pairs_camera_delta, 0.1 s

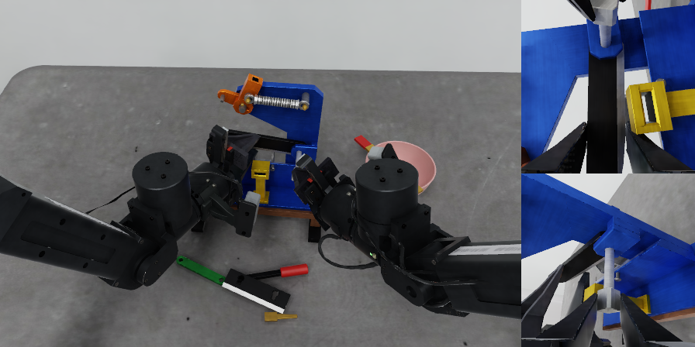R 56 6 638, -48 -39 79, 50 62 61, 16. L -14 -41 672, 59 -56 58, -12 65 75, 29. Camera 618, 0 -67 -74

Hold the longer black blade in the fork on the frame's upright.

R: position x=+1 y=-5 z=+5 rotation rx=+0.1 ry=+0.1 rz=+0.0 grip=-16 | L: rotation rx=+0.0 ry=+0.0 rz=-0.1 grip=-29
